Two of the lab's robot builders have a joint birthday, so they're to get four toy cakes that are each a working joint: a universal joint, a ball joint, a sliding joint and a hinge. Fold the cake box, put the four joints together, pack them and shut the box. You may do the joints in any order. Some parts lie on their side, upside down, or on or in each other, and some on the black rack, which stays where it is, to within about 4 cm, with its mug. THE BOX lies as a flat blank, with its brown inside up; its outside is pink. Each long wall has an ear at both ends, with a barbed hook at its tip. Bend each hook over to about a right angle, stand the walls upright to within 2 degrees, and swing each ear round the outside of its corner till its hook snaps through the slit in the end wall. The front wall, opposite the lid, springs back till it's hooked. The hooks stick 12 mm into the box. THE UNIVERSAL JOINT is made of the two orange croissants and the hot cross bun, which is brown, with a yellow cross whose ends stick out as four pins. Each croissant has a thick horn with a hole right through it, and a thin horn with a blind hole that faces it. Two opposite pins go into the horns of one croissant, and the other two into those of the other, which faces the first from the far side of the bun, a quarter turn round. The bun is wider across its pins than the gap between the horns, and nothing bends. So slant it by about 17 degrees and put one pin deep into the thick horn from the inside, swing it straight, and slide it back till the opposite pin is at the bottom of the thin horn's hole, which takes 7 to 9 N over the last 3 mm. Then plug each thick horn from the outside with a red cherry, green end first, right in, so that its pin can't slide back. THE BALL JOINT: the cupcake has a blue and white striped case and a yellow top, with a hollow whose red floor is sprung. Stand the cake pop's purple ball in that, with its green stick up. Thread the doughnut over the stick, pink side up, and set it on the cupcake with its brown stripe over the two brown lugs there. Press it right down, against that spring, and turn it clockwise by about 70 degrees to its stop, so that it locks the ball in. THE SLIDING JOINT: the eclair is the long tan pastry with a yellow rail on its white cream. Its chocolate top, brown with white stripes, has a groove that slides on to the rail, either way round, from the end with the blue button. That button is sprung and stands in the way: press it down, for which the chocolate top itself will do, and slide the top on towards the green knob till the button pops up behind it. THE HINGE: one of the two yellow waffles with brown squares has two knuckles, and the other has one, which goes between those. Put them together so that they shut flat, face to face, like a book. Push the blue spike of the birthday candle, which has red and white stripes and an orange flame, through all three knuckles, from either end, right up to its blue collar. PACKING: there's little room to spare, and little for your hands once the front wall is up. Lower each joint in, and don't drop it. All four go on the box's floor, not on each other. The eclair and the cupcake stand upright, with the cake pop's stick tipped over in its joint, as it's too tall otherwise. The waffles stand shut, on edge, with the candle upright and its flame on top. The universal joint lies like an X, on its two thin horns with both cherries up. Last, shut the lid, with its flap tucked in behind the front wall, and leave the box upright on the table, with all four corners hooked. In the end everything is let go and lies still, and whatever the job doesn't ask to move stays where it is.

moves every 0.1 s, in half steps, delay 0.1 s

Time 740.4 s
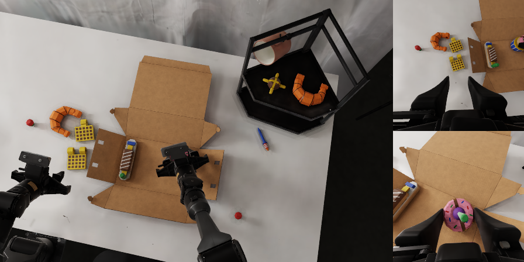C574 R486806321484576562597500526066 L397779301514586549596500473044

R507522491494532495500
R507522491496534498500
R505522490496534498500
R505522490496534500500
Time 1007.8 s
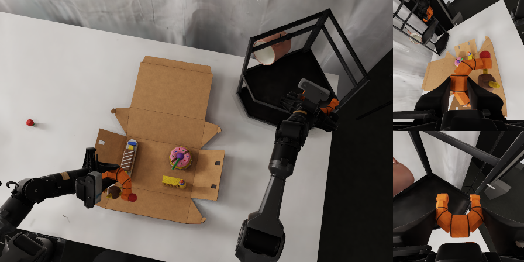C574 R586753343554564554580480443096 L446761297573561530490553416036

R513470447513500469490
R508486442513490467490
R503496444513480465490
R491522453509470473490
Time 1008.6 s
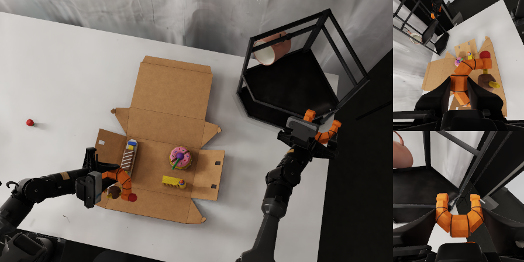C574 R586761328556548568583463458096 L446761297573561530490553416036

R471564467493472505490
R480544476496478504490
R476544474495480508490
R473550467493480509490
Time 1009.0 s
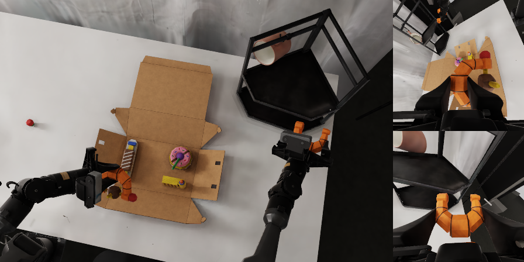C574 R582770323545552573589464471096 L446761297573561530490553416036

R466562460491476513490
R475546471493482509490
R471544469493482511490
R467548463492482515490
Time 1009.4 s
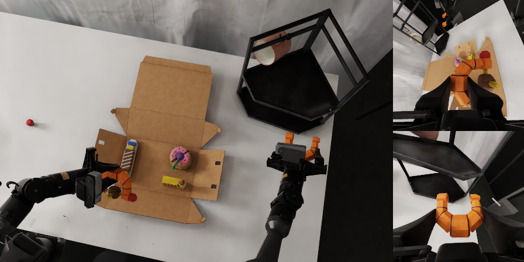C574 R577779319534558574593469482096 L446761297573561530490553416036

R460562454490480519490
R469546465493486513490
R465542464494486516490
R462544458494484520490
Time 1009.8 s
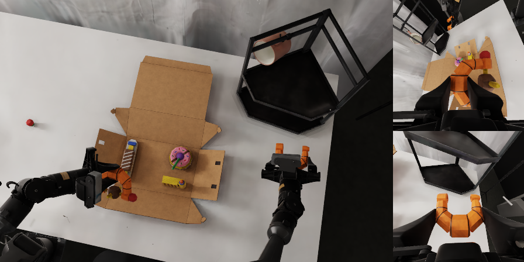C574 R572788313522564573597477491096 L446761297573561530490553416036

R453554449492482523490
R447554447490480525490
R449546451492482525490
R454538455494486524490
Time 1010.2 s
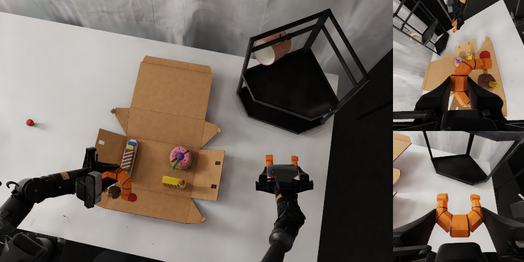C574 R565796305507570571599489502096 L446761297573561530490553416036

R459534462494488520490
R474522473497494514490
R484524482497496510490
R489528487499498506490
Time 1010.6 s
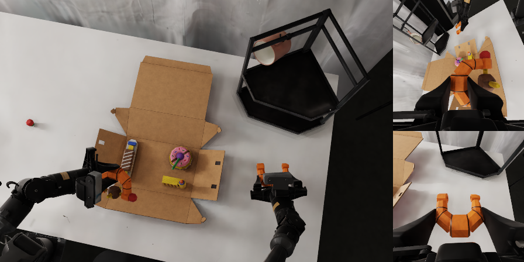C574 R561799301498571570600496506096 L446761297573561530490553416036

R491532489
R493528491499498506490
R493524493
R493522493
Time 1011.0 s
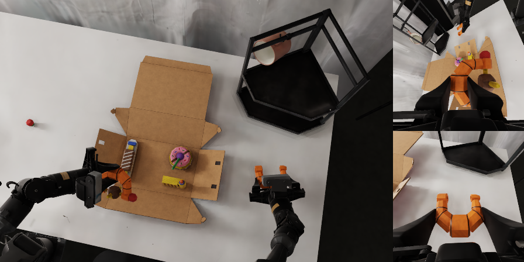C574 R560804300497572570600498507096 L446761297573561530490553416036

R493522493
R493522493
R493516493
R493510493
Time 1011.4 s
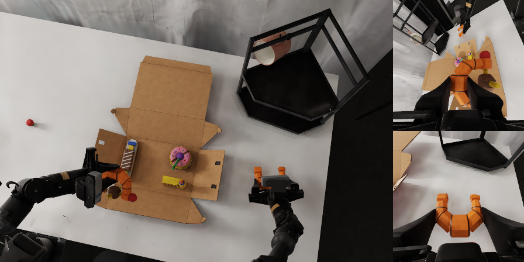C574 R560806300497572569600498507096 L446761297573561530490553416036

R492506495
R492506495
R492506495
R492504495
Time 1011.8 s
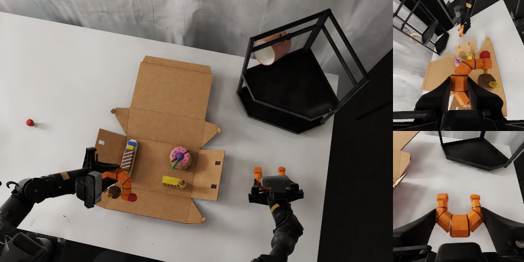C574 R560806300497572570600497507096 L446761297573561530490553416036

R493504493
R492504495
R492504495
R492504495
R493504493
R493504493
R492504495
R492514495
R494522495501498506490
R492526497501496506490
R494524497
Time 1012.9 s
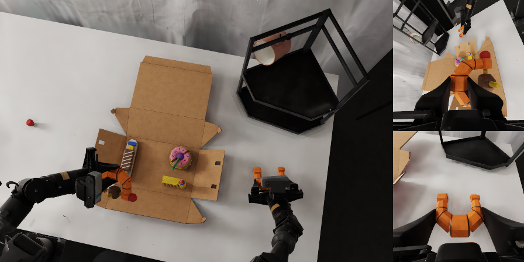C574 R560809300495572569600499509095 L446761297573561530490553416036

R494520495
R496520496
R494520495
R494516495
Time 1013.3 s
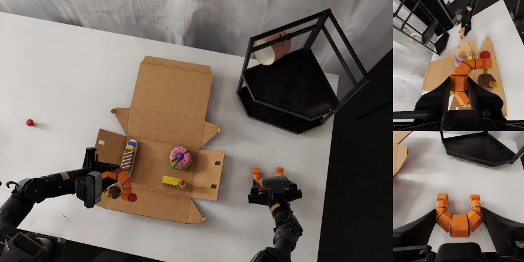C574 R560812300494572569600499509095 L446761297573561530490553416036

R495510493
R494504495
R494504495
R495504493
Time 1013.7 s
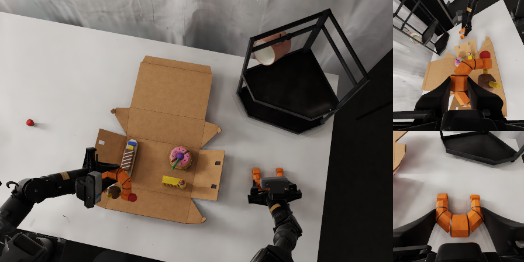C574 R560813300494572570600499509095 L446761297573561530490553416036

R495504493
R495504493
R494504495
R495504493
R496502496
R496502496
R496502496
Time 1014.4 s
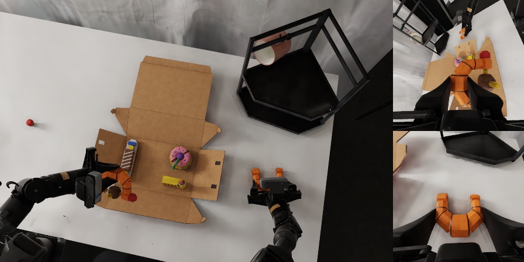C574 R559813300494571570600500509095 L446761297573561530490553416036

R496502496
R496502496
R496502496
R496502498
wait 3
R500502498500500498514
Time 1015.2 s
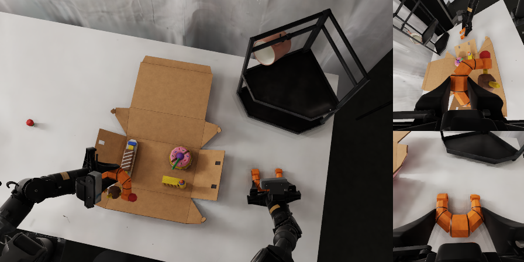C574 R559813300493571570600500509095 L446761297573561530490553416036

R500502498500500500505
hold
hold
hold
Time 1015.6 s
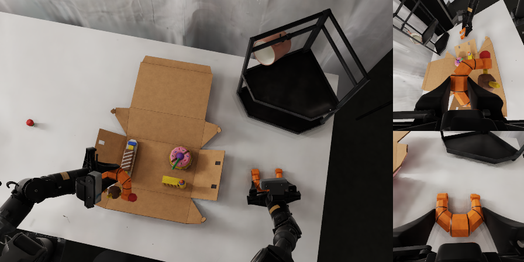C574 R559813300494571570600500509099 L446761297573561530490553416036

hold
R501488488
R502476476
R501464466
R501458464
R512446461503500494500
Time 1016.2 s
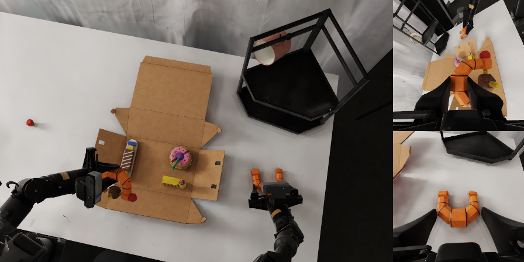C574 R560809295494571570600501509099 L446761297573561530490553416036

R522436458503504490500
R543430476506506475500
R559432494508506463500
R565440512507502452500
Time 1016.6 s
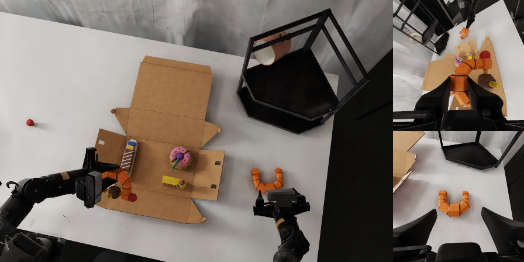C574 R564799291501569572599491507099 L446761297573561530490553416036

R572442523503500446500
R567442533501498444467
R561440538499496446467
R552442541497496445480
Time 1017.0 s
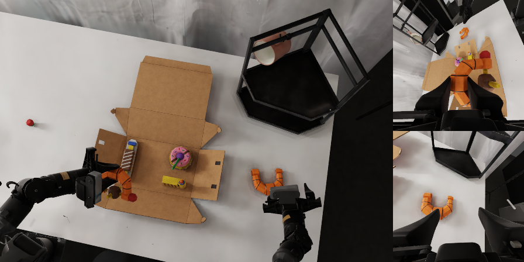C574 R574792294518566573593465509069 L446761297573561530490553416036

R546440543495494445500
R538440544493494445500
R534440545491494447500
R526442545489494447500
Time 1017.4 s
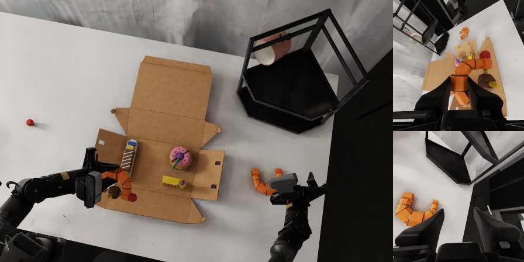C574 R580785302532562572579441517066 L446761297573561530490553416036

R522444544487494448500
R512452543483494450500
R506458541478494454500
R497468534474494455500
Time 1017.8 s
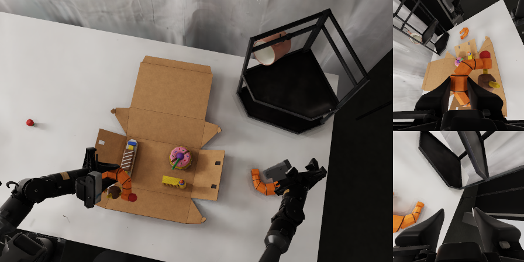C574 R581778309543558569559424527066 L446761297573561530490553416036

R491476529468494459500
R482486522465494464500
R476494520463492466500
R469502513461490468500
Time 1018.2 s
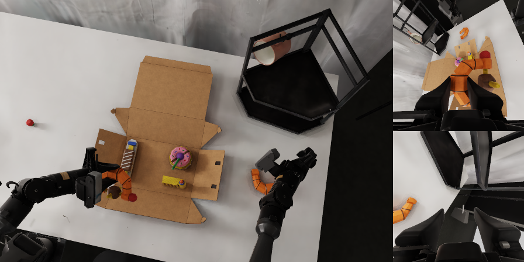C574 R578777314552560561540420545066 L446761297573561530490553416036

R465506509459490470500
R460512500458490474500
R458516496458490478500
R455520490456490480500
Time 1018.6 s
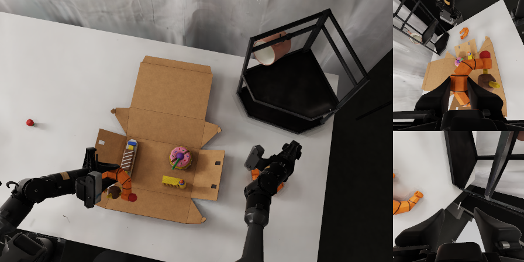C574 R571780315556565551524428565066 L446761297573561530490553416036

R453520487456488482500
R452522481455488484500
R452522477455486484500
R452524473453486483500
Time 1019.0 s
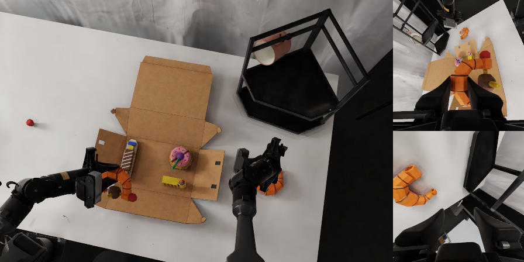C574 R562785313558571539512445583066 L446761297573561530490553416036

R455522469453486485500
R455522465453486487500
R458520462453488487500
R460520458453488487500
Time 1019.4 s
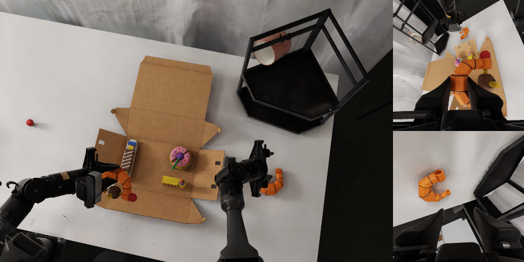C574 R555790308560576526500468595066 L446761297573561530490553416036

R462520454453488489500
R471524447451490489500
R479522446453492489500
R488514457465496493500
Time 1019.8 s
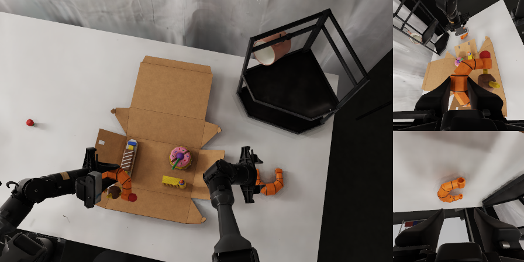C574 R549795300562577510492494599066 L446761297573561530490553416036

R501514468476498494500
R510514477486500497500
R516516479488502495500
R516514481490502495500
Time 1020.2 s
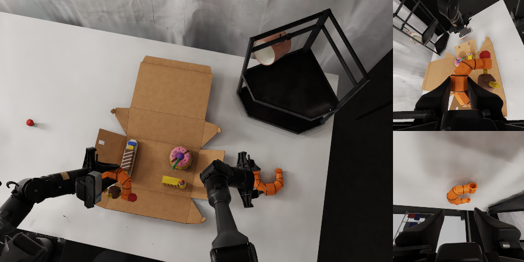C574 R550797297563577503491503600066 L446761297573561530490553416036

R515512485492502497500
R515510487492500497500
R515510489494500497500
R515510489494500495500
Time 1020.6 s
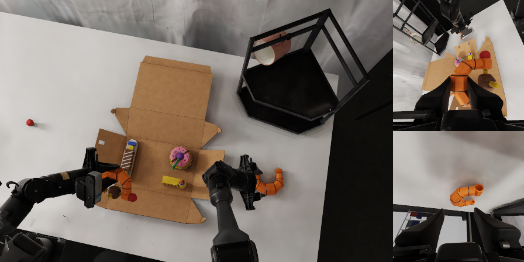C574 R551800295563577500492506599066 L446761297573561530490553416036

R513508489494500495500
R511504493494500495500
R509498495
R506496497
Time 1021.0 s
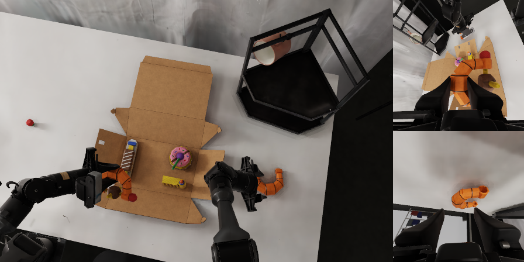C574 R552802294564577499492508599066 L446761297573561530490553416036

R506496499
R504496496
R504494498
R504494498
R504494498
R504494498
R504494498
R504494498
R504494496
R504496496
R502496498
R502496496
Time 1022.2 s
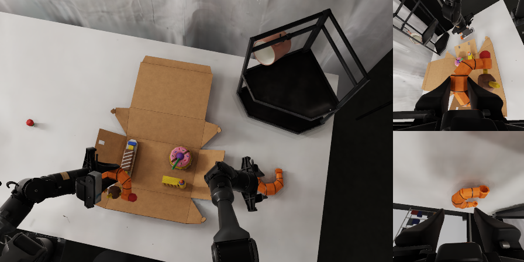C574 R553801294564577498492509599066 L446761297573561530490553416036

R502496496
R502496496
R502496496
R502496498
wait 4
R514516501
R524528502
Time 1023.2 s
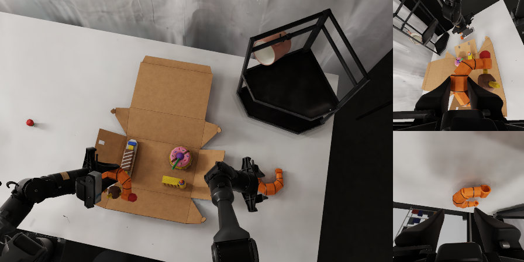C574 R554801293565576498492510599066 L446761297573561530490553416036

R528536503502502500500
R522536502
R518532502
R514528501
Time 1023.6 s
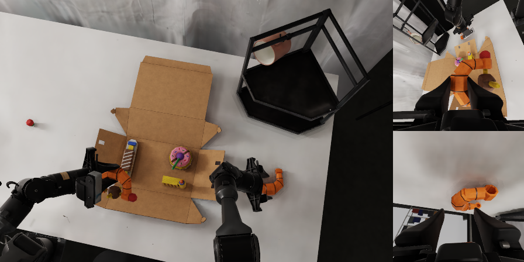C574 R558806294566575497493511599066 L446761297573561530490553416036

R512524499
R508518499
R506516499
R508518499
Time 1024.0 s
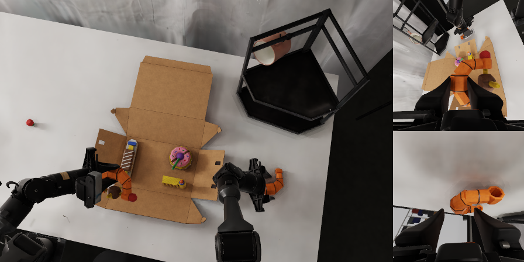C574 R560808294566575497492510599066 L446761297573561530490553416036

R508520499
R508520499
R504516500
R502512500
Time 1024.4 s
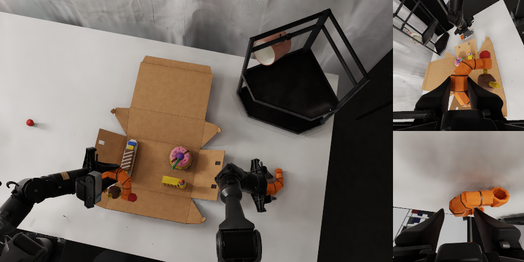C574 R561810294566575497492510599066 L446761297573561530490553416036

R498510498
R498508498
R498508498
R498508498
R498508500
R498508498
R498506498
R498506498
R498506500
R498506500
R498506498
R498506498
R498506500
R498506500
R498506498
R498506498
R498506500
R498506500
R498506500
R498506498
R498506498
R498506498
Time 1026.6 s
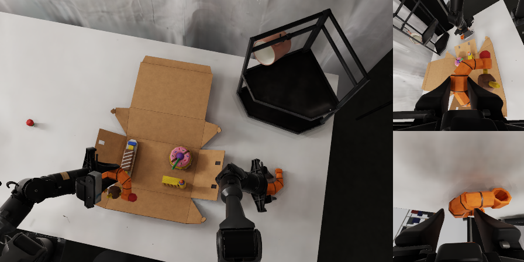C574 R562810294565576497492510599066 L446761297573561530490553416036

R498506498
R498506500
hold
hold
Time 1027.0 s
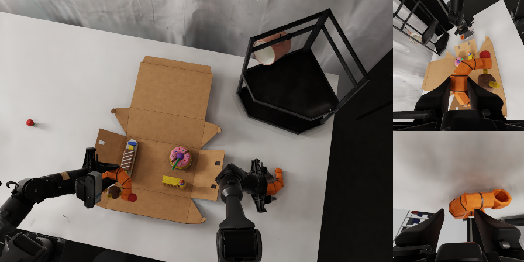C574 R561811294565576497493510599066 L446761297573561530490553416036

hold
R500502500500502502460
R500502498500502502460
R500502500500500500460
R498502500502500500465
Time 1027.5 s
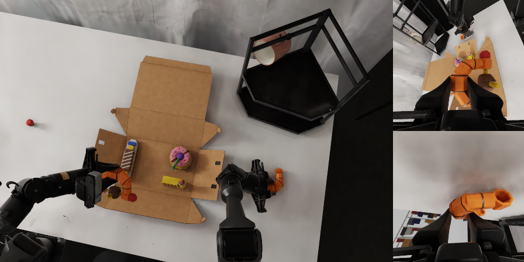C574 R562811293565576497493510599035 L446761297573561530490553416036

R498502500502500502465
R498500500500500502465
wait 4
R498470500 L518500522501486494490
R498442500 L534498545503472490490
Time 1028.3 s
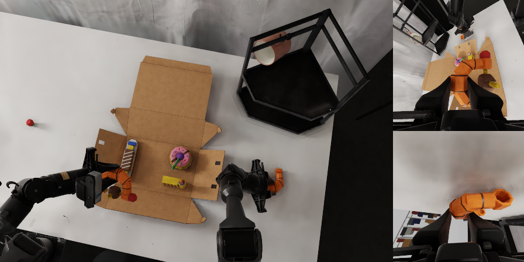C574 R562811293565576497493510599035 L447760298573561531491554416036

R514420503508498497490 L543500554501464486490
R531410509515498491490 L541502552501464486490
R543414510519498490490 L538504544503468486490
R541410508523496488490 L541506534504472484490
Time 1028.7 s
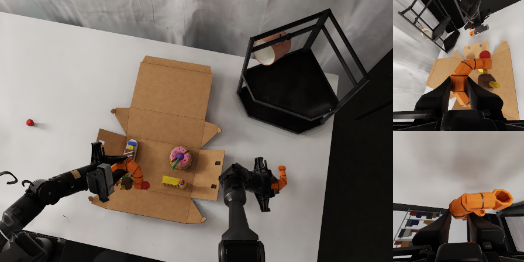C574 R564800294565576502492504600035 L454760305571555545511554417036

R538404506527494489490 L543508528504474482490
R532402503529492489490 L544514524502474482490
R501416490533494495490 L551524511500474478490
R472426479536494503490 L558530502501476472490
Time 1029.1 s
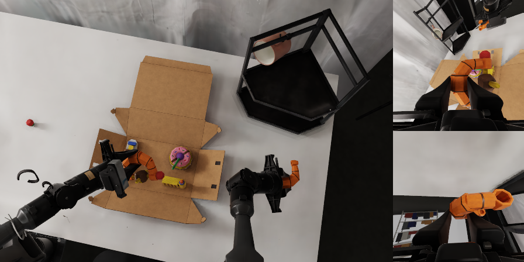C574 R569785295568571515489489599035 L462761309569546555528554420036

R464448480529496507490 L547526496503482474490
R446474479525498512490 L544524482504490476490
R430496475520500520490 L543524470504494476490
R417508468520502526490 L546528462505494474490
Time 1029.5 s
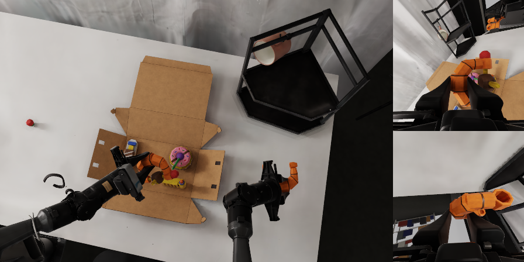C574 R562779290564572526489475596035 L470765306570537561542549423036

R438506478514502519490 L533522473504496482490
R438510474510502519490 L528522464504500482490
R435516470508502521490 L529526451504506480490
R425522461506504525490 L534532437504508476490
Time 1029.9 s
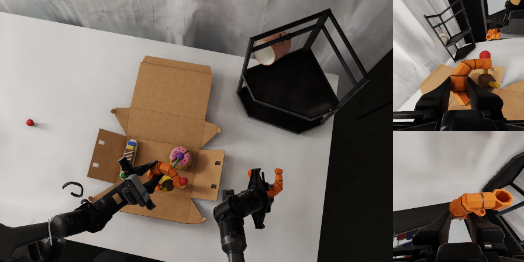C574 R551781286555577531492468594035 L476769301573528563548544424036

R445516469504504518490 L525524450504508482490
R445516465502504518490 L513512471503504488490
R438518460502502520490 L505502488503502494490
R428522453502500522490 L501502494
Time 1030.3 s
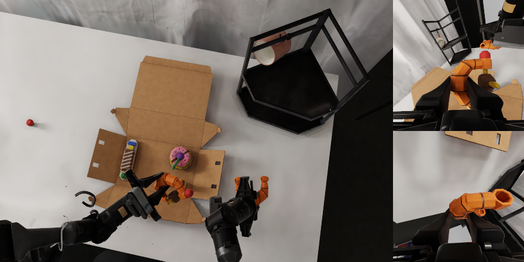C574 R541785281546583532496466594035 L479772295576522561550541424036

R445516463502502518490 L501502494
R445516463502498516490 L501504494
R440516460502494516490 L501504494
R428520453504490518490 L500504496
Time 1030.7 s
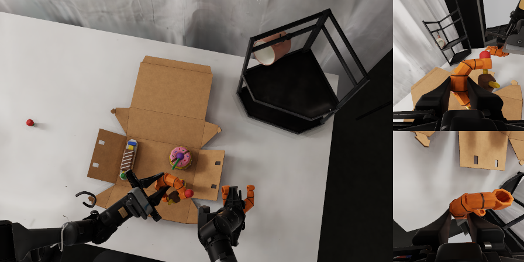C574 R531788274537587533497465594035 L479772295576522561550541424036

R447514465503494514490 L498504496
R445510471507484515490 L498504496
R432508473511474513490 L500504496
R444506478511476511490 L500504496
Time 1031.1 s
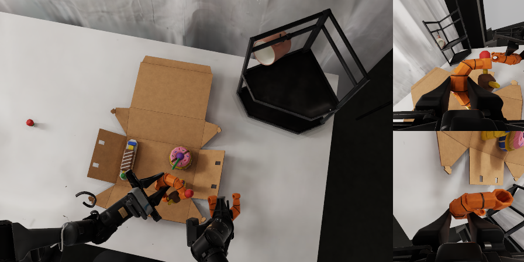C574 R522791268528588538490463593035 L479772295576522561550541423036

R443500490515474510490 L498504496
R441492502519466508490 L500504496
R432486501520458506490 L500504496
R426482499518454506490 L498504496
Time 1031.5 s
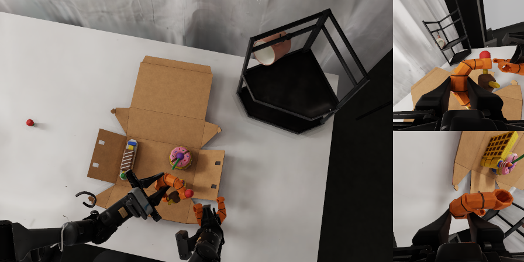C574 R512791267516586548475456587035 L479772295576522561550541423036

R448486499514470505490 L498502496
R455484492506474505490 L500504496
R459484486500476502490 L500504496
R457482484498474502490 L498504496
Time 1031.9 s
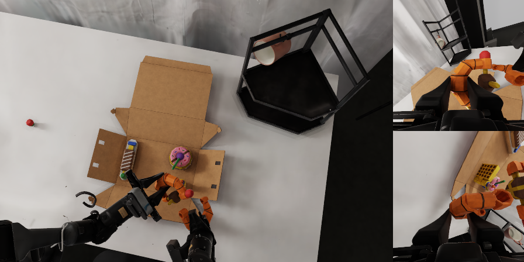C574 R504790265506585553462453580035 L479772295576522561550541423036

R463480484498480502490 L498502496
R473478493498486502490 L498502496
R480480502496492500490 L500504496
R481480506 L500502496
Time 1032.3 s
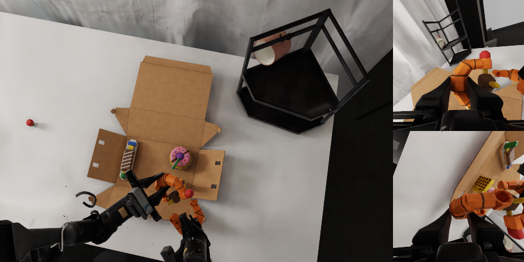C574 R499787264500586552454454576035 L479772295576522561550541423036

R483482508 L500502496
R487484509496498498490 L498502496
R487486509 L498502496
R489490507 L500504496
